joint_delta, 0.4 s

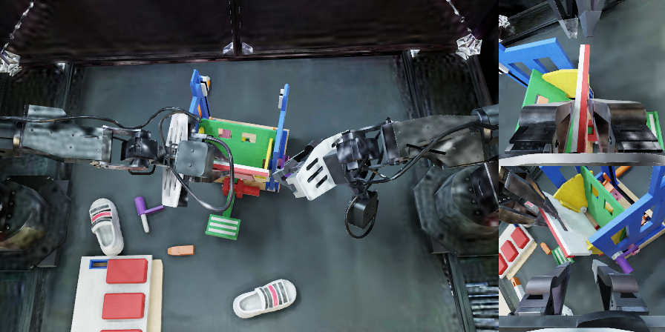R joints 1 -17 32 -15 38 -118, 23 -83 210, 14 59 -79, 66 -66 -37, 27. L joints 4 -10 34 13 16 9, 41 28 195, 10 -76 -65, -94 14 -31, 11. Camera -231 -17 837, 39 0 -92, -3 -100 -1

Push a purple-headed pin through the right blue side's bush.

R551586372410630267501 L500500500500500500489
